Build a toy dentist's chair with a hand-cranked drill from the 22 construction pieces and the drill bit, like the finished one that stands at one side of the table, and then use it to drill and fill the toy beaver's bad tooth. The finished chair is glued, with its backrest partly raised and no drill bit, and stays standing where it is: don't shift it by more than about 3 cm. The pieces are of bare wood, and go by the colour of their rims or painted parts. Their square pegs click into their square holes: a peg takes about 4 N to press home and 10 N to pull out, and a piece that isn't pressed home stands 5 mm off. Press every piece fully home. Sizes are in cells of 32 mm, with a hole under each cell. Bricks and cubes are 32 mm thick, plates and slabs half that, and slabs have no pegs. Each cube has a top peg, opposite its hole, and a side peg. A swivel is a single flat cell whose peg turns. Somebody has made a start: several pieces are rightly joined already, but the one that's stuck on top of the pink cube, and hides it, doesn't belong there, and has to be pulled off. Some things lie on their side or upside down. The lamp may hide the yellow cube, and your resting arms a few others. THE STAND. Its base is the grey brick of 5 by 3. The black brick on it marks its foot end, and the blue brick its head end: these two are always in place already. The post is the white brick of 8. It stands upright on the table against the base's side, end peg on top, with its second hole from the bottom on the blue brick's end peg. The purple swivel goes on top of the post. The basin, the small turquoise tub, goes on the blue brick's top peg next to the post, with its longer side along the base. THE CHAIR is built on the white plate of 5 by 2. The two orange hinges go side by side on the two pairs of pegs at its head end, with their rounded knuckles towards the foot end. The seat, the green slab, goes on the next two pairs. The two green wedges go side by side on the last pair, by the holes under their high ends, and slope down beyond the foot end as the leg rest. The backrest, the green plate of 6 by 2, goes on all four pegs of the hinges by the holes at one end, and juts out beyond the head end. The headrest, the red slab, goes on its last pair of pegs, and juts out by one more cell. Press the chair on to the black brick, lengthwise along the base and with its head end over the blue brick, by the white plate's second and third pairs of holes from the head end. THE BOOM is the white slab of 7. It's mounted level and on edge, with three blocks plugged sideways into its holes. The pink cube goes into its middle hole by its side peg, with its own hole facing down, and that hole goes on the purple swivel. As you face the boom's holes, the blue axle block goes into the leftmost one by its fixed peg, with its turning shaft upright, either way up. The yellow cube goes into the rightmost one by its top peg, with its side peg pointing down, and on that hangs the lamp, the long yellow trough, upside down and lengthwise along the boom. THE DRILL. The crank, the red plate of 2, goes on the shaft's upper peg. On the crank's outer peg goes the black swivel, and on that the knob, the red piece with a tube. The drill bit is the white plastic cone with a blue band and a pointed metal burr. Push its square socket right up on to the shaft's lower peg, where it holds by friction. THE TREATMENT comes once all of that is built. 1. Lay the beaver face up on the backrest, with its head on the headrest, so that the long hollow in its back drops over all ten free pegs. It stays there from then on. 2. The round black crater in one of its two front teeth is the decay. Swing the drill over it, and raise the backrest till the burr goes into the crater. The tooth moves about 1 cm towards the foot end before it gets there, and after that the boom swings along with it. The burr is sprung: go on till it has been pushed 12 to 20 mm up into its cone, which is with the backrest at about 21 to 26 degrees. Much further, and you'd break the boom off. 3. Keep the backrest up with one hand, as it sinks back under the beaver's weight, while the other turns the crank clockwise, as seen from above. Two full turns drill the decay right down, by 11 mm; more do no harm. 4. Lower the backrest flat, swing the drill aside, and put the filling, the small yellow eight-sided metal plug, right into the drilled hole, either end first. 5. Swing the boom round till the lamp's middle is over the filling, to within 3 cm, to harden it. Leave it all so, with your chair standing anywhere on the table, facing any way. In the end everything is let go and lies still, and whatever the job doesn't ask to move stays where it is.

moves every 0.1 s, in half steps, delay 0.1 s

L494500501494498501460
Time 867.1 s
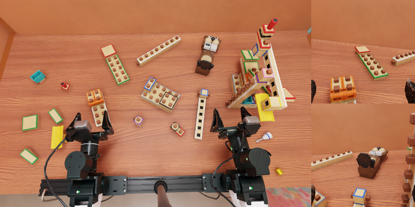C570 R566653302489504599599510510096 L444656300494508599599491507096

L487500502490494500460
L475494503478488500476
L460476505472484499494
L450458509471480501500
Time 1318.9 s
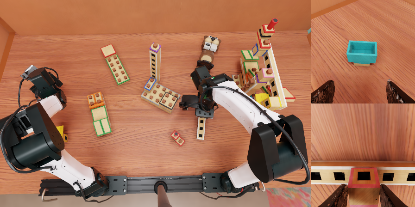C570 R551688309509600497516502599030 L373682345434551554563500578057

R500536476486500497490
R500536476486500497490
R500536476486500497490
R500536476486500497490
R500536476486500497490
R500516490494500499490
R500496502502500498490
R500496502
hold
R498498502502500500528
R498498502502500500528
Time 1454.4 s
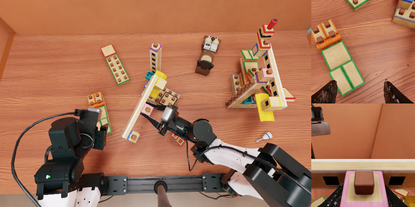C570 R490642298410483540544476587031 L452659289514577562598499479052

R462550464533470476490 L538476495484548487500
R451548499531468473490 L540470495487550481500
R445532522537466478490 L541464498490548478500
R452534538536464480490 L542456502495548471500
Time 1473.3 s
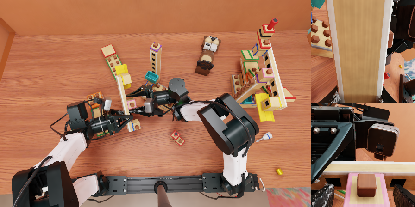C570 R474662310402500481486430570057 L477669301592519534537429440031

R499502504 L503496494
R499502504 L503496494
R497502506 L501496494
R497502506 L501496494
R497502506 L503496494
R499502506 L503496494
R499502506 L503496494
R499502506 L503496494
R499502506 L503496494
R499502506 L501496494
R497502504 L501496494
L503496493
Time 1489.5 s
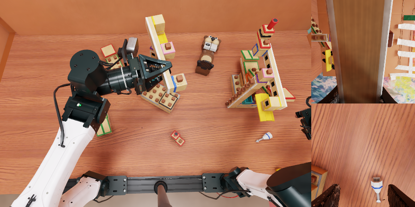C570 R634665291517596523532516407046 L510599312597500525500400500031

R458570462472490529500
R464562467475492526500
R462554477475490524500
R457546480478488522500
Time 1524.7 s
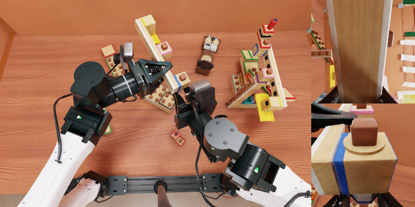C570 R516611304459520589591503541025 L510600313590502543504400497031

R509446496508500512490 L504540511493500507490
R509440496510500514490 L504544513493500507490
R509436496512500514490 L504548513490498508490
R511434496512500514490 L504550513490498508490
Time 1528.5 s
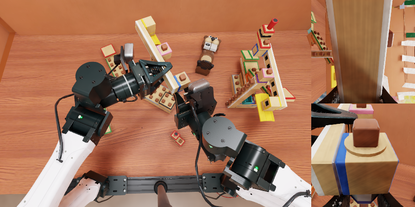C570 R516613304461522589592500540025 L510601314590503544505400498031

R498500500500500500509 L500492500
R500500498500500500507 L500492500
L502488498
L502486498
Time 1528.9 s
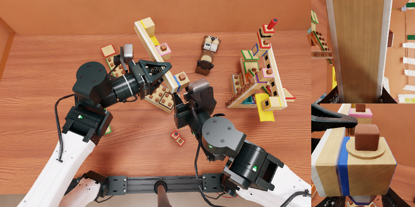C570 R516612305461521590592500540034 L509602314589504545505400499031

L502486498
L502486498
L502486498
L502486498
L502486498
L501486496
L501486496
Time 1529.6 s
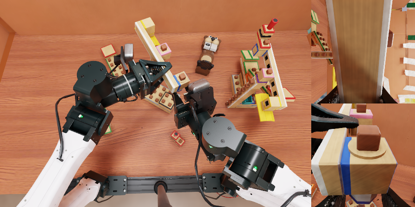C570 R516612304461521590592500540034 L510602315589505544505400500031

L501486494
L501486494
L501486494
R503500493 L501486494
R507498483 L501486494
R514498466 L501486496
R515500454499498496500 L501486496
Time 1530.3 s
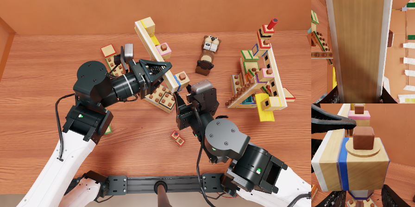C570 R517611303461521590592501540034 L510602315589505545506400499031

R514522458492494486518 L502484498507494495490
R510542467488492477518 L506484503509488494490
R502564478483486472508 L506518509505476493490
R495574483479480470500 L503560519498466491490
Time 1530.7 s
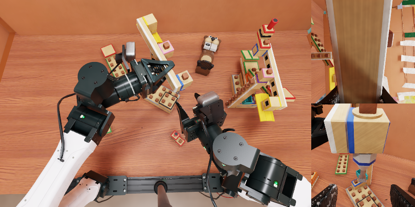C570 R521615296460528587591497542051 L511599314589500545503400494031

R488558488484482477500 L494570519491468494490
R490562488484482477500 L485586515485468495490
R494572487480480474500 L478584506489470494490
R497580485479480472500 L478590498489472494490
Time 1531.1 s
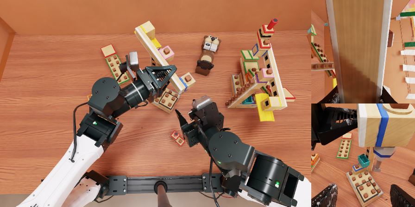C570 R522622293457539582587492549051 L513608315583498555502400493031

R497588481477480473500 L478596498489474494490
R498596479475478473500 L478598498489476494490
R500598478475480473500 L478598498489478496490
R500602476474480475500 L480596500488484498490
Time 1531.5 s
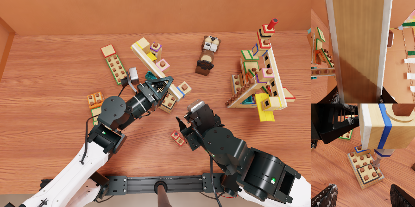C570 R523632291457552574582488556051 L512621314578496563500400494031

R503606474474480477500 L485596503488488500490
R507608475475482479500 L489598504485490503490
R508606469475482481500 L490584500485494503490
R510606467475482481500 L491562496487494502490
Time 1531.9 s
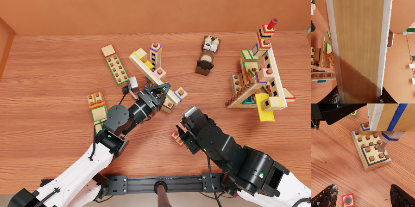C570 R524646288458564564577488562051 L511632315575498566501400496031

R512602468475482483500 L489546496492496499490
R515602464475482483500 L491538496492496499490
R518602461474482485500 L491538496490496500490
R516594460476484487500 L489532496490496500490
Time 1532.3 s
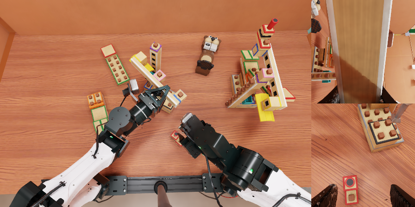C570 R527660284460574554573489568051 L511635315574498567501400496031

R518590461476484489500 L489530496490496498490
R516582460476486489500 L489530494492496499490
R513570464479486490500 L489530494492496500490
R510560467481488492500 L491530496490496500490
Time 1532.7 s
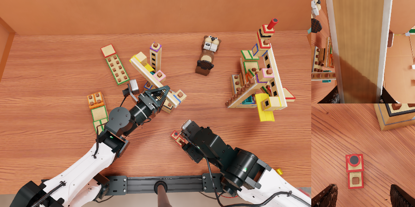C570 R530671279462581545570494571051 L511636315574498567500400496031

R511556472483490493500 L491528496492496500490
R511552474485490493500 L491528496492496500490
R508542479489490496500 L491528496492496500490
R503538484491492496500 L491528496492496500490
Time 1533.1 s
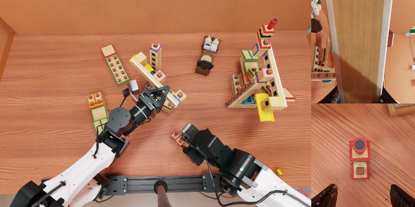C570 R531677277462584539568497573051 L511636315574498567501400496031

R501536486491492496500 L491528496492496500490
R503538486491494494500 L491528496492496500490
R505540487491494494500 L493522497492498499490
R502540488491494494500 L494512497
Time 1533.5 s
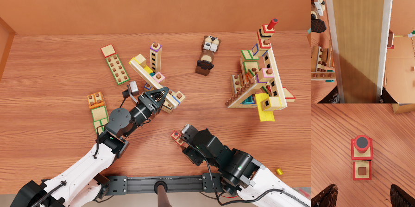C570 R531679276461584538567498574051 L510638314574500568501400499031

R502538490491494494500 L496504499
R504534491491494494500
R506530489493494495500
R507526487493494495500
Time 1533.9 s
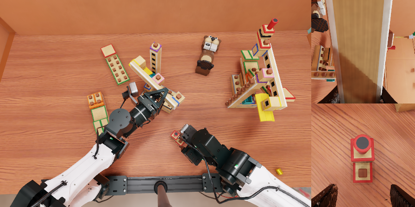C570 R530681277461584537567499574051 L510639314574501568501400500031

R507524487493494495500
R505524487493494495500
R505524487493494495500
R507524487493494495500
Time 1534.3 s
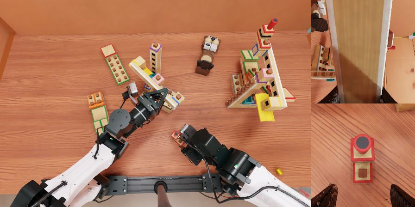C570 R530682277461584537567499574051 L510639314574501568500400500031

R507522487493494495500
R505522487493494495500
R507522487493494495500
R507522487493494495500
R507522487493494495500
R507522487493494495500
R507522487493494495500
R506520489495496495500
R503514493497496495500
R501508496
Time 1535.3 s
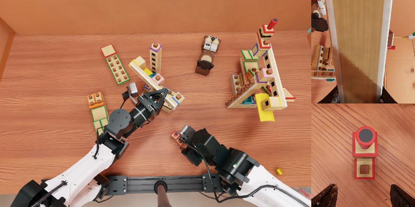C570 R531684276462586534566499575051 L510640314574501568500400500031

R500504498
hold
hold
hold
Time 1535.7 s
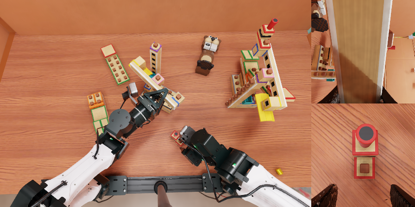C570 R531684276462586534565499576051 L510640314574501568500400500031

R497526504496500499500
R492544509492500499500
R497544506493500497500
R495538503494500497500
R490530508
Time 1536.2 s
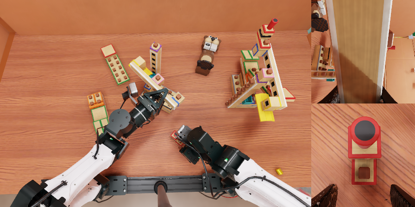C570 R530691277464588531565500576051 L510640314574501568500400500031

R490524508
R495524505
R493520505
R491516506
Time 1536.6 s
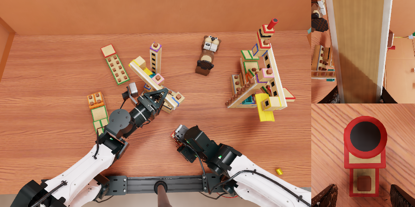C570 R528695278464588531565500576051 L510640314574501568500400500031

R493516505
R496512501
R493510503502500502500
R491508506
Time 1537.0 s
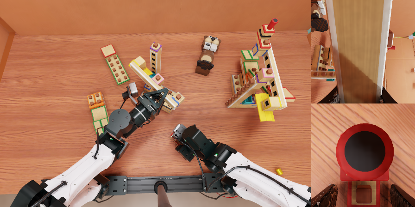C570 R527697279464588531565500576051 L510640314574501568500400500031

R493508505
R496506501
hold
hold
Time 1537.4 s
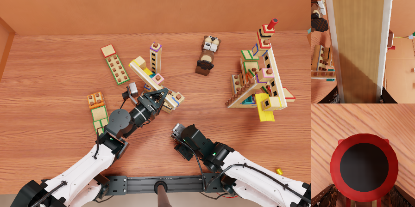C570 R526698280463588531565500576051 L510640314574501568500400500031

hold
hold
hold
R500500500502500502460
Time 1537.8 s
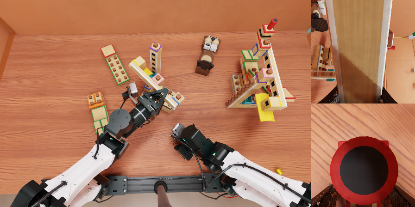C570 R526698280463587531565500576051 L510640314574501568500400500031

R500500500502500502460
R500500498500500500470
R500500498500500500470
R500500498500500500470
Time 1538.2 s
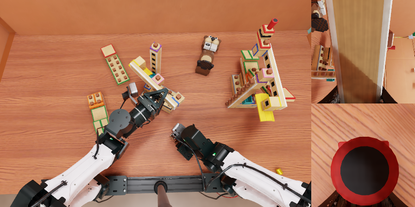C570 R526698281463587532565500576031 L510640314574501568500400500031

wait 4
R495488503502500502490
R490474508505500505490
R493456507505500505490
R493438507505500505490
R498412502507500507490
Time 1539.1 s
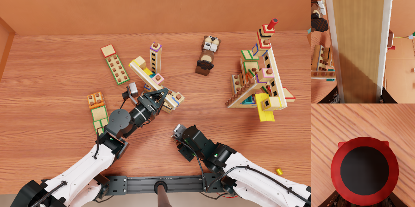C570 R528697279464588530565500576031 L510640314574501568500400500031

R500392498510500510490
R517384483510500512490
R528382473510500512490
R526378479510502512490
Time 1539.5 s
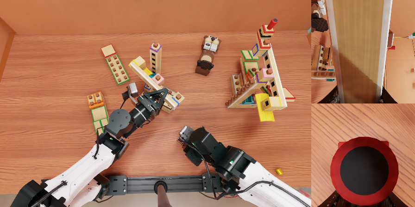C570 R533685274465589530565500576031 L510640314574501568500400500031

R518374491510502512490
R499368516510502510490
R487364534509502508490
R476362550509502506490
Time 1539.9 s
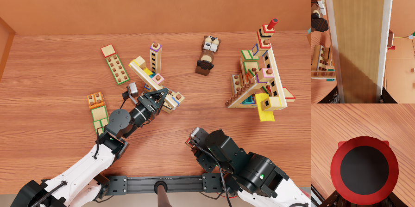C570 R537667271463587532567501575031 L510640314574501568500400500031

R475368556506500503490
R476370561507500505490
R478372565507500505490
R481374568507498505490
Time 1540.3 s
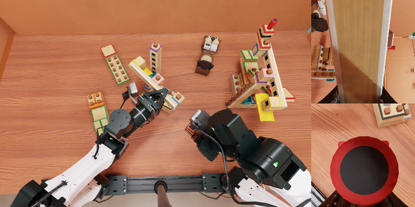C570 R534647279464587534569500572031 L510640314574501568500400500031

R482376572507498503490
R485384581509498504490
R488394587509498504490
R496412587509498506490
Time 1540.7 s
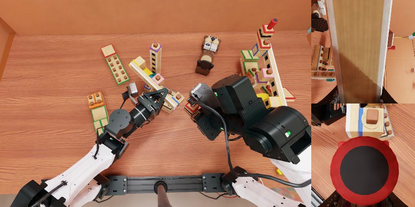C570 R532630292466587534571500570031 L510640314574501568500400500031

R500430586507498505490
R501448569507496503490
R502460564506496503490
R506470554504496501490
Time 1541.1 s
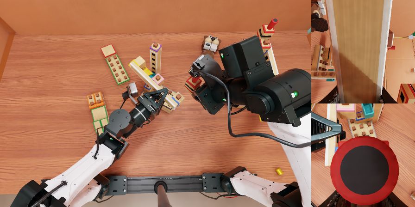C570 R532621305466587536573500569030 L510640314574501568500400500031

R508476552
R506480536
R507484530504498503490
R505484525
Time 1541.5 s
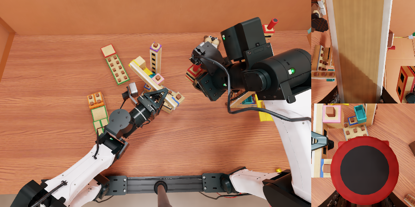C570 R533620312467587535573500569031 L510640314574501568500400500031

R507486528
R506488523
R505492519
R503496515
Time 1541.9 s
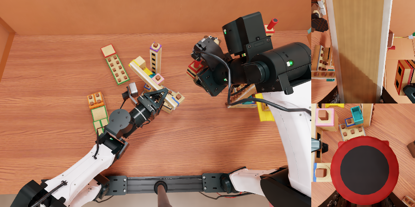C570 R534621315467588535573501568030 L510640314574501568500400500031

R502498513
R502504509
R503506505
R504498503
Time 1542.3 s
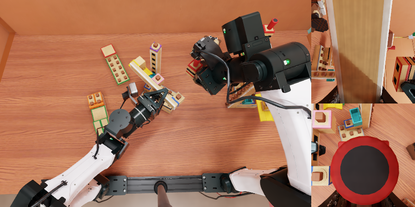C570 R534622317466587535573500569030 L510640314574501568500400500031

R504492501
R504490501
R504488501
R504488501
R504488501
R504488501
R504488501
R504488501
R504488501
R504488501
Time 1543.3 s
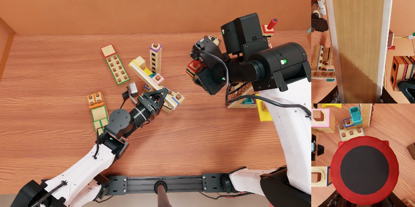C570 R534623317466587535573501569030 L510640314574501568500400500031

R502490500
R502492500
R500494500
R500494500
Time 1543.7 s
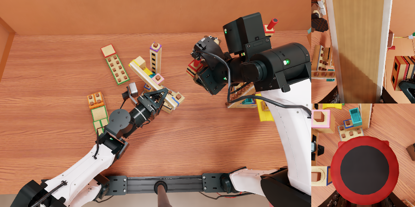C570 R534622317465587536572500569030 L510640314574501568500400500031

R500494500
R500494500
R500494500
R500494500
R500494500
R500494500
R500494500
R500496500
R502496500
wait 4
R494498491
R487500481
R482502478
R478510478
R479516484493502497490
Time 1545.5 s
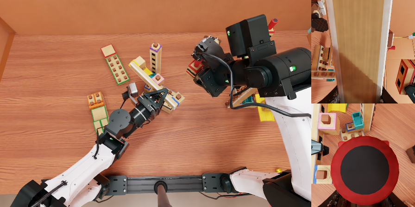C570 R533620315464585538572499570031 L510640314574501568500400500031

R480520486493504495490
R480520488493504495490
R480520486493504495490
R482520486493506497490
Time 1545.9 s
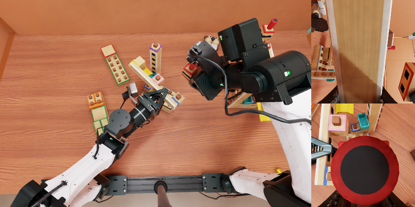C570 R529620313463585537571500570031 L510640314574501568500400500031

R482520486494506497490
R482518486494506497490
R483516485495504495490
R482516486495504495490
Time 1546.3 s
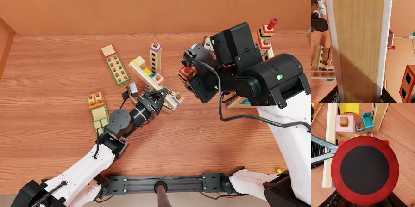C570 R526621311463586536571501570031 L510640314574501568500400500031

R482516486497504495490
R482516486496506497490
R482516486494506497490
R482516486495506495490
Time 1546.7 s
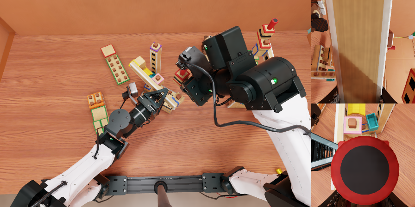C570 R523621309463586536571502570031 L510640314574501568500400500031

R482516488495506495490
R481516490497506495490
R481516492497506495490
R487524495497504495490
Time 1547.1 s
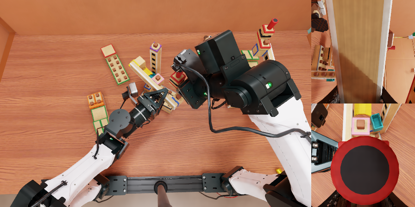C570 R520621308463586536572502570031 L510640314574501568500400500031

R492532499495504495490
R496538499495504493490
R498536498497504495490
R499528496497504495490
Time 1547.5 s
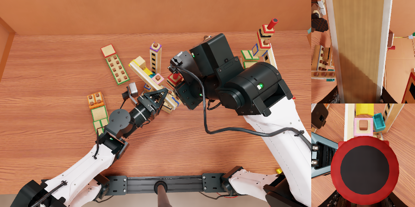C570 R518624308463586535572503569031 L510640314574501568500400500031

R501526494497504495490
R501526496499504496490
R499526496497502493490
R499526496497502493490
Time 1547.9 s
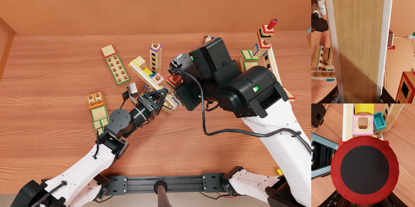C570 R518626308462586536572503569031 L510640314574501568500400500031

R498528498497502493490
R498528498497502495490
R501522496497502495490
R501516496499502496490
